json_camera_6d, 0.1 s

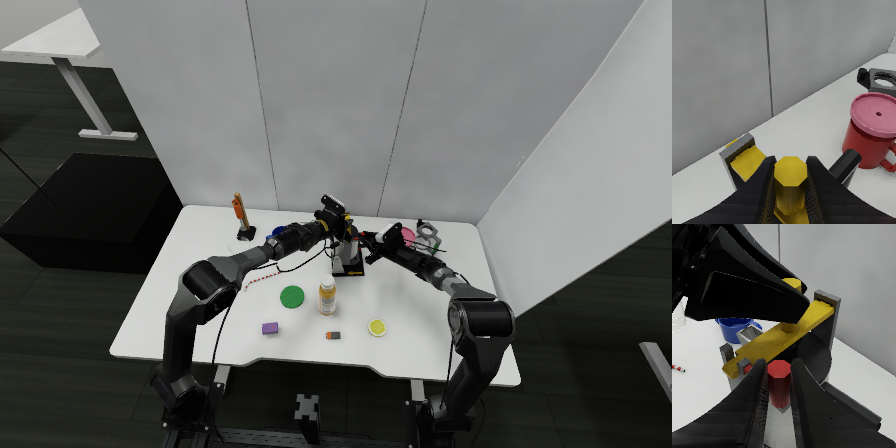R 86 37 912, -72 -35 59, 67 -56 49, 12. L 34 -11 940, 58 -20 79, 74 54 -40, 16. Camera 938, 3 -63 -77
{"right": {"position": [0.086, 0.037, 0.912], "rotation": [-0.160, -0.748, -0.644, 0.671, -0.560, 0.485], "gripper": 0.012}, "left": {"position": [0.034, -0.011, 0.940], "rotation": [0.346, -0.819, -0.458, 0.740, 0.538, -0.403], "gripper": 0.016}}

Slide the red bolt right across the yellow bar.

{"right": {"position": [0.075, 0.038, 0.911], "rotation": [-0.160, -0.748, -0.644, 0.670, -0.561, 0.486], "gripper": 0.000}, "left": {"position": [0.034, -0.011, 0.940], "rotation": [0.345, -0.820, -0.457, 0.741, 0.537, -0.404], "gripper": 0.000}}
